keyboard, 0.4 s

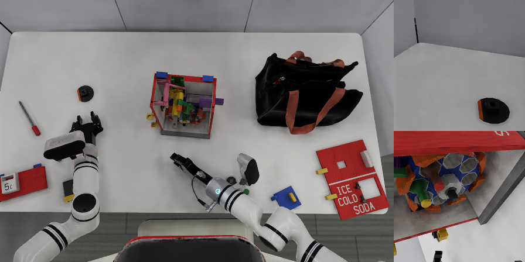R -57 811 126, -70 45 55, 27 88 -38, 24. L -333 828 256, -27 50 82, 95 -1 31, 34. Camera 866, 0 97 25, 100 0 0

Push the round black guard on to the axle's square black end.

L> a12 f3 w43
